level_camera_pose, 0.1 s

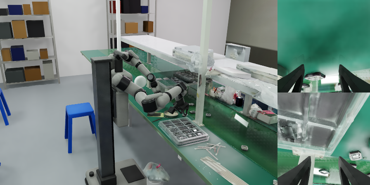R 321 742 1596, 31 93 19, -55 1 84, 41. L 210 799 1890, 44 90 -1, 8 -3 100, 53. Base. Camera 830, 0 34 94, 100 0 0
R580685649531593519445501584041 L552700723544590499508497600053 B500500500

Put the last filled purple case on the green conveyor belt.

R580685649530593519445501584042 L550699725545589498510498600054
